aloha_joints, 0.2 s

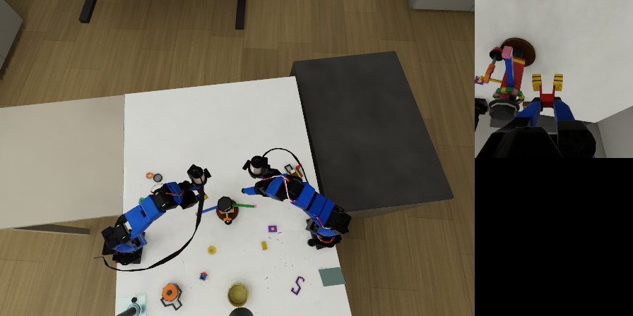R joints 47 -8 -19 76 91, 146 -88 199, 37 54 -75, 80 -59 -3, 44. L joints -37 4 -22 76 90, 145 70 158, 27 -46 -85, 89 46 3, 15. Camera -25 -43 894, 33 -1 -94, -8 -100 -1
[-0.649, 0.062, -0.379, 1.325, 1.565, 0.13, 0.829, -0.135, -0.330, 1.325, 1.594, 0.38]

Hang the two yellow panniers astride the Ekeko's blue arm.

[-0.571, 0.103, -0.520, 1.424, 1.553, 0.00, 0.829, -0.136, -0.330, 1.325, 1.594, 0.38]
